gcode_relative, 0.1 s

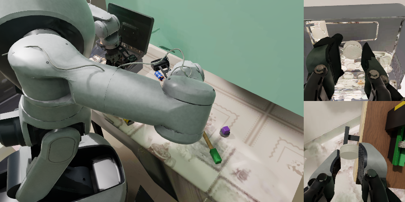R 379 -35 142, 2 60 -80, 100 6 8, 23. L 226 254 67, 5 -8 -100, -87 -50 0, 23. Camera 70 -662 844, 24 63 -74, 93 -36 0

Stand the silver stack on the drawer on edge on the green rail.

T1 G91 G1 X16.3 Y0.9 Z-0.3 A6.3 B0.8 C-0.9 S8.7
T2 G91 G1 X0.0 Y1.1 Z-0.1 A0.0 B0.0 C0.0 S8.5
